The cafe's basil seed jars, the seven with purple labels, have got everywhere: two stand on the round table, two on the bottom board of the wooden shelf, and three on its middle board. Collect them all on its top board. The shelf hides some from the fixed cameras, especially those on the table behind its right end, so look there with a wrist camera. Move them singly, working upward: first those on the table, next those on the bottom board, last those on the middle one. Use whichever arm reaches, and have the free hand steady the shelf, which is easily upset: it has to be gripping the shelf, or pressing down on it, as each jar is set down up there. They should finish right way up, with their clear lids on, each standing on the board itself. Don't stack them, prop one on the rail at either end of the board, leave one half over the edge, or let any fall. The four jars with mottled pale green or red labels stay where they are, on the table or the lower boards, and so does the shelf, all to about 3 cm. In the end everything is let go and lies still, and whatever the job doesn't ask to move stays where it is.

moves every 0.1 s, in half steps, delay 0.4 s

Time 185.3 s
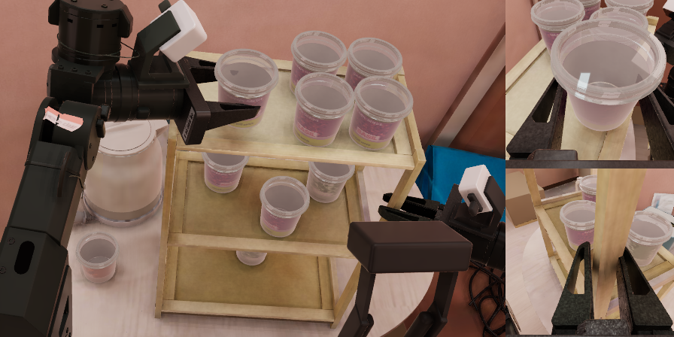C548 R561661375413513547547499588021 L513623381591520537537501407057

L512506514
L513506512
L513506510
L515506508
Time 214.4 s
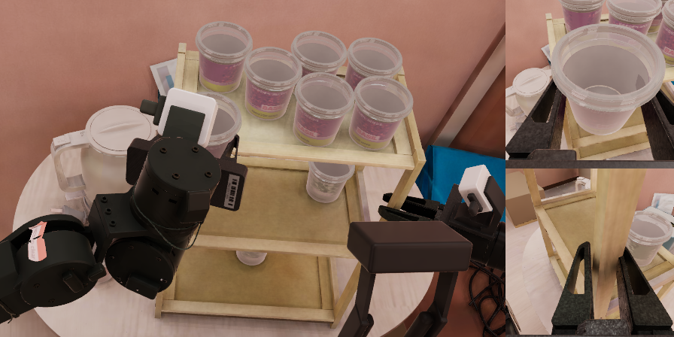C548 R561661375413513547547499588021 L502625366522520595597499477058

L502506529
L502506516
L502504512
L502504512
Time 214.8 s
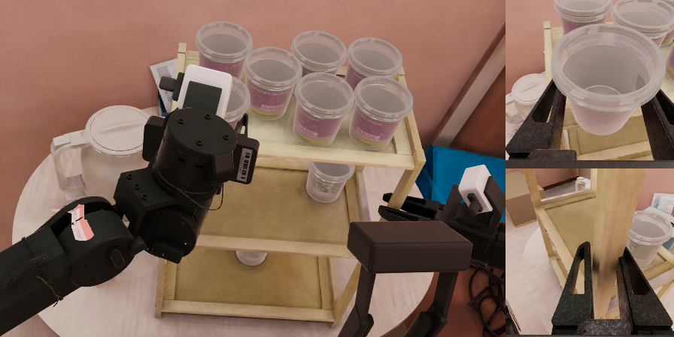C548 R561661375413513547547499588021 L504626375520521596598500480058

L502506516
L502506516
L502508516
L502506514
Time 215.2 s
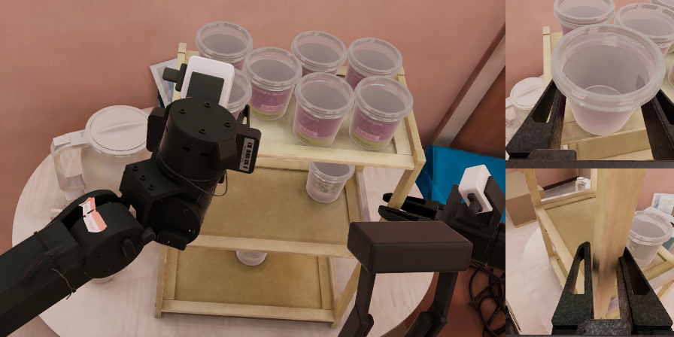C548 R561661375413513547547499588021 L505626378519520596598499480058

L501504508
L501502504
hold
hold
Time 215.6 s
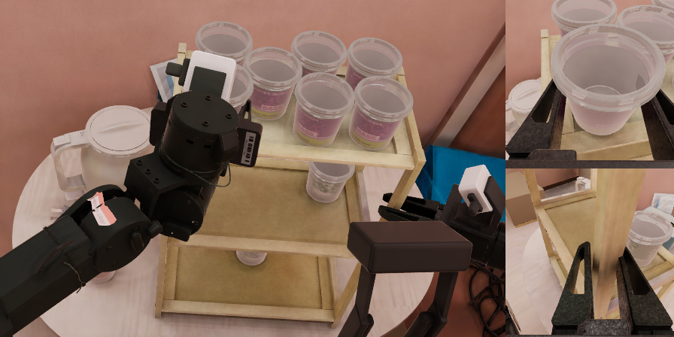C548 R561661375413513547547499588021 L505627381519520596598499480058

L499506504
L499512506
L499512504
L499508504
L499502504
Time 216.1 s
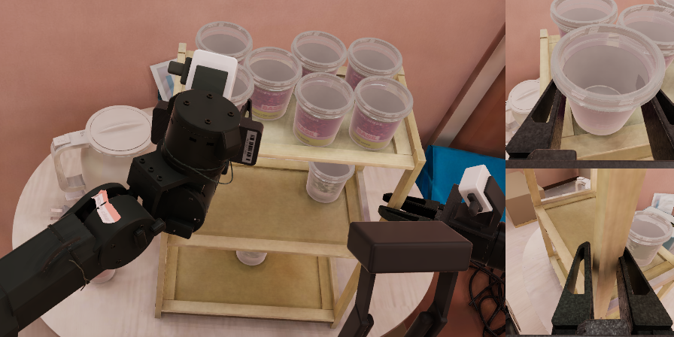C548 R561661375413513547547499588021 L506628382519521596598499481058

L499506504
L500510502
L500508500500498500514
L498506498500498500509
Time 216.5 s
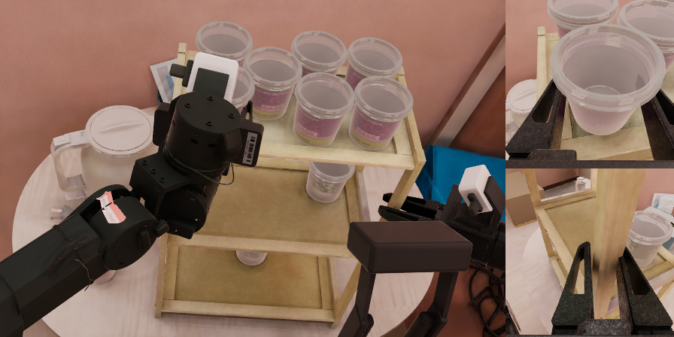C548 R561661375413513547547499588021 L506629383519521596598500481058

L498502498500500500506
hold
hold
hold
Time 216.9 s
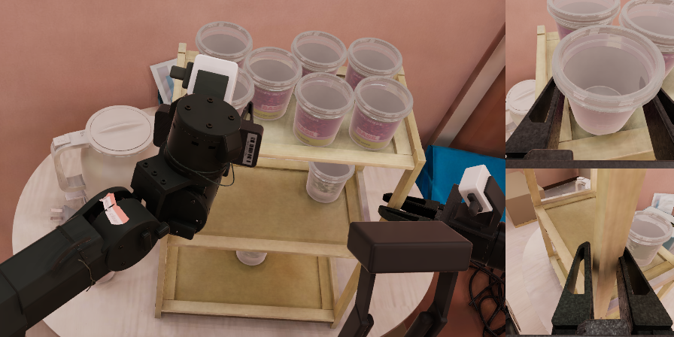C548 R561661375413513547547499588021 L506630384518520596598499481064

hold
L495498477
L492496457
R500500500500500500525 L490488436
R500500498500500500525 L489486430
R500500498498500500516 L496492453
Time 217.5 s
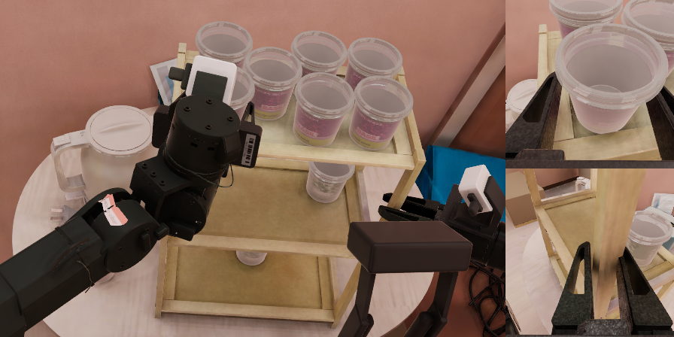C548 R561661375413513547547499588021 L505631383518520596598500482067

R511500493498502500515 L497490459
R520498489500502502514 L495488459
R522496489500500502507 L499488462
R524498489 L498488469
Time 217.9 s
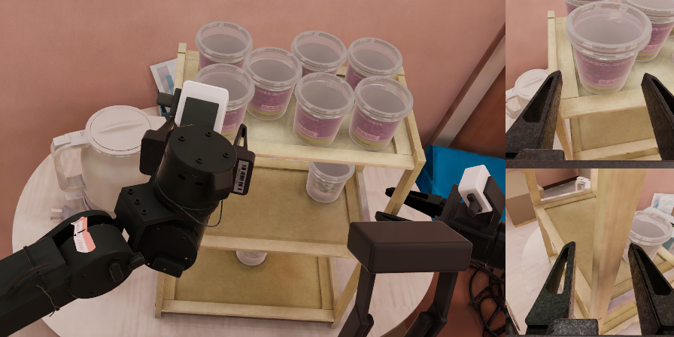C548 R561661375413513547547499588044 L503629372518521596598500482067

R526500489 L497492475
R524498489 L499494480
R519500491 L498494484
R515502492 L501496492
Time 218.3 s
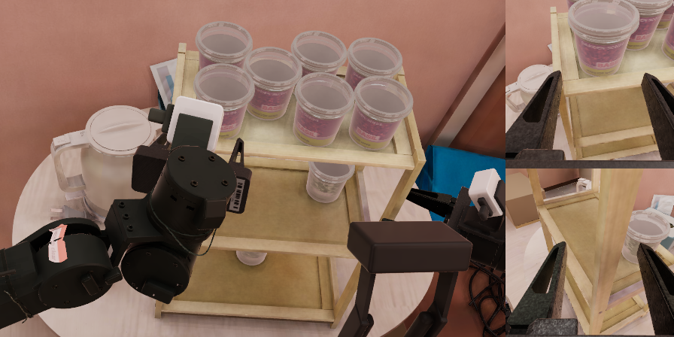C548 R563660374412512546547499588058 L502628366518521596598500482067

R515502492 L503498496
R515502490
R517500492
R511500493
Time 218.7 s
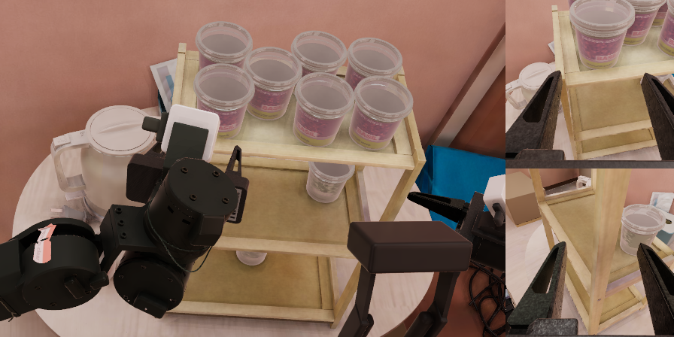C548 R567660372412513546547499588058 L501627362518521596598500482067

R506500499
hold
hold
hold
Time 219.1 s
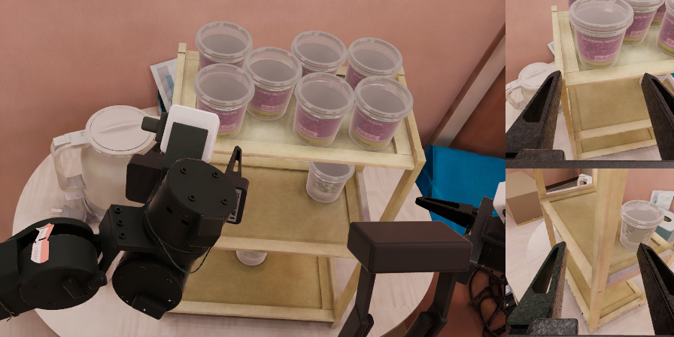C548 R570661370412513546547499588058 L502626362519521596598500481067

hold
hold
hold
hold
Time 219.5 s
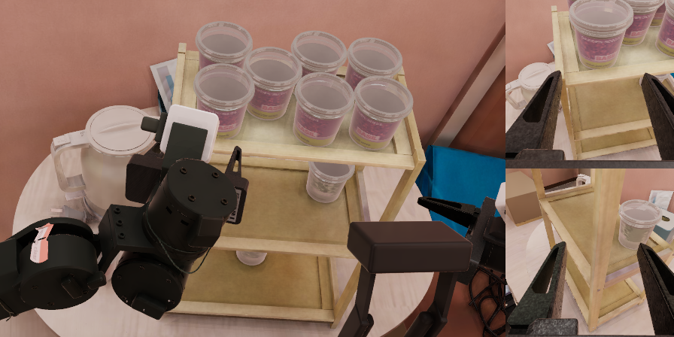C548 R571661370413513547547499588058 L501626362519521596598500481067

hold
hold
hold
hold
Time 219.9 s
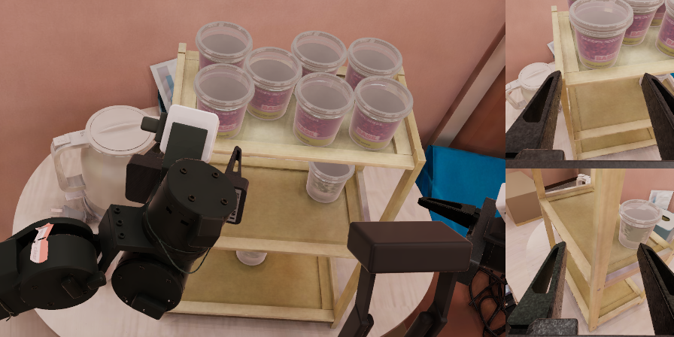C548 R571661370413513547547499588058 L501626362519521596598500481067

hold
hold
hold
hold
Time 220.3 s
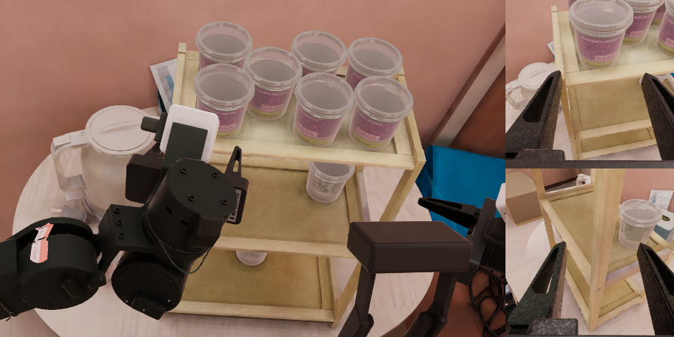C548 R571661370413513547547499588058 L501626362519521596598500481067

done
